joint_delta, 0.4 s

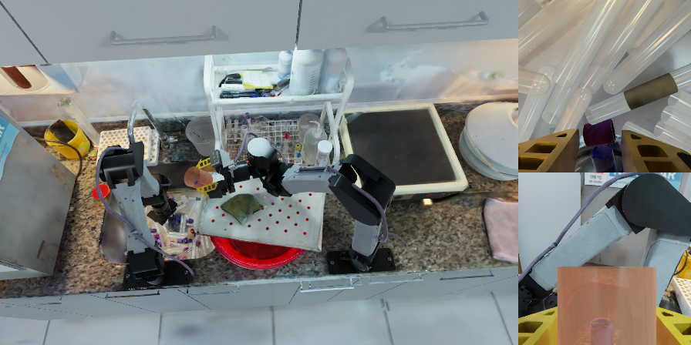R joints 52 104 56 46 -47 -6, 195 145 235, -17 99 0, 98 17 9, 50. L joints 7 137 41 12 -8 -46, 268 366 -190, 9 16 -98, 80 -60 -2, 26. Camera -197 -5 967, 48 -1 -88, -6 -100 -2

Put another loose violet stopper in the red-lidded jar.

R500500500500500500480 L508468491474519502499
